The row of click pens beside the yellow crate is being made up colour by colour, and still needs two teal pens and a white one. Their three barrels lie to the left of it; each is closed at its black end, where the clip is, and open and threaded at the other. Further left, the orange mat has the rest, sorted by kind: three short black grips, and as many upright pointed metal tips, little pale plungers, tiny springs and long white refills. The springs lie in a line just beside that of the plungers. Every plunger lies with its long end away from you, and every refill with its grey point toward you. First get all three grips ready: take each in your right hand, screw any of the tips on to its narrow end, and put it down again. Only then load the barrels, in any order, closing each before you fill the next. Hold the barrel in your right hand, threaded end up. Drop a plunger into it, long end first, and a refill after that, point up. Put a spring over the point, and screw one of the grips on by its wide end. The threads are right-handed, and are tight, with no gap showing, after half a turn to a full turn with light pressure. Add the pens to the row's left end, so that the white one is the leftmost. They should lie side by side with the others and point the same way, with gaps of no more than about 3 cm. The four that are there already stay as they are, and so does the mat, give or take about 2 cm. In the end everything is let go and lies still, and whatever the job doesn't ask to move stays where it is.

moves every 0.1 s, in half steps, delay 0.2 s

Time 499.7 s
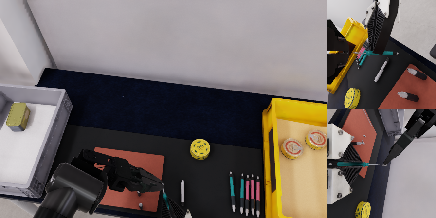C557 R502730316466524591594500535010e566654200 L500714322582557498475540588004e428657244

L500508496
L502508496
L502510494
L502510494
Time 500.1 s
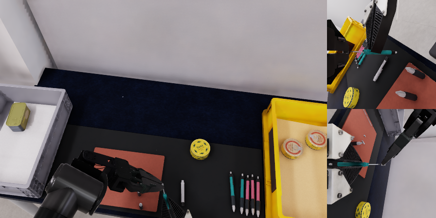C557 R502730316466524591594500535010e566654200 L500715322582557498475539588004e428657244

L500510494
L500510494
L502510494
L502506496
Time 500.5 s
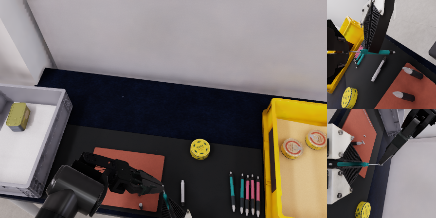C557 R502730316466524591594500535010e566654200 L500717321582557498475539588004e428657244

L500504498
L500502498
hold
hold
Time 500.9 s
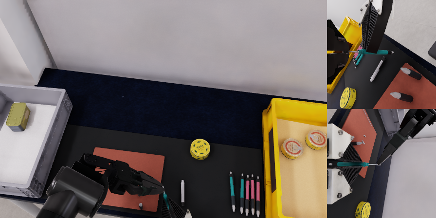C557 R502730316466524591594500535010e566654200 L500718321582557498475539588004e428657244

hold
L500500498500500498522
L500500498500500498522
L498502498500500500518
L498500500500500500507
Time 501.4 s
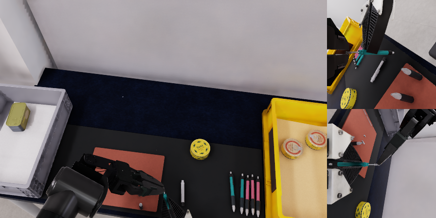C557 R502730316466524591594500535010e566654200 L500718321582557498475540588019e428658244

L488488501500504502500
L478478502502506504500
R522488494 L469478509518530521500
R543478488 L465484509531554536500
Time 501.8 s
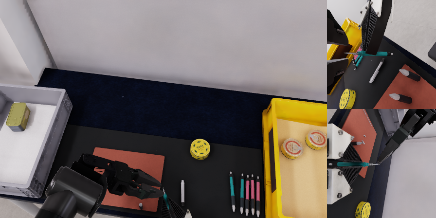C557 R502730316466524591594500535010e568653199 L498716321582558496476539589025e426656246

R562464479509498491491 L463486515538568543500
R568456472517496483491 L465494513540572547500
R560450469524496478492 L465500513540574549500e470444575
R556448471528496476492 L467504511540576549500e476444570
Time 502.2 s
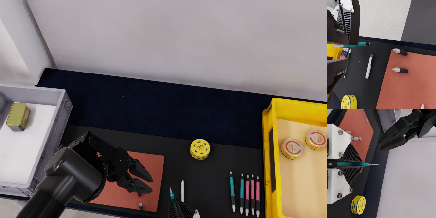C557 R512720313466518592593490536010e576650196 L490714323552584482516511598025e420649258

R540456473526496476492 L465520513536568547500
R532462477526496476492 L473532508531560542500
R519472482519496484492 L478552504525550534500
R513486489511498489491 L482564503520542526500e514484523
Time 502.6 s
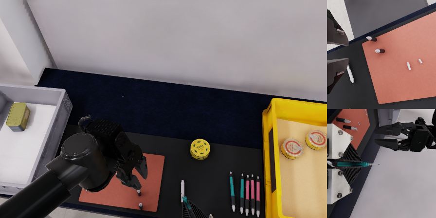C557 R518711309465506594589471535010e581648194 L484718325519598488554500584025e418642267

R510494495506500496491 L488570503514528519500e519488516
R506500498 L488570503511520515500
R504502500 L492550501507512511500
L494532498503508508500
